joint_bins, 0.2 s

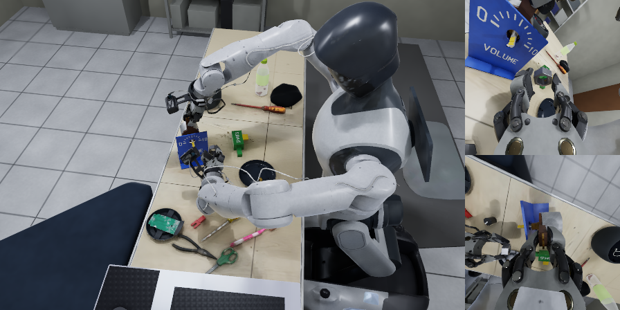R joints 48 -85 -57 -66 59 9 49, 592 -93 189, 37 11 -92, 38 -92 5, 15. L joints -21 -63 54 -83 -44 -49 13, 483 -9 135, 19 -97 -15, -67 -24 71, 35. Camera 291 835 1122, 9 -64 -76, -99 -15 1

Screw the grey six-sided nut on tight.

128 128 128 128 128 128 128 0 151 143 104 137 114 129 111 0
